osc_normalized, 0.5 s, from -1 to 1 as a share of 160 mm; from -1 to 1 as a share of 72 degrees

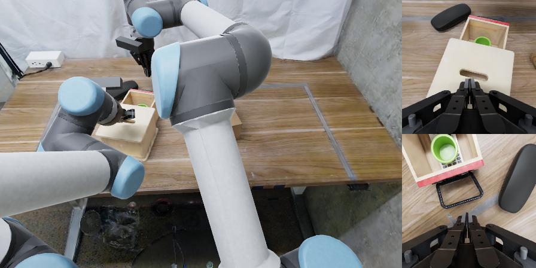R 731 127 133, -1 0 -100, 55 84 0, 1. L 463 195 161, 58 0 -82, 0 -100 0, 1. Camera -109 -6 736, 65 -5 -76, -7 -100 1

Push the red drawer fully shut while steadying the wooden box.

[0.044, -0.012, -0.050, 0.002, -0.006, 0.154, 1.00, -0.001, 0.001, -0.002, 0.000, 0.000, 0.000, 0.99]
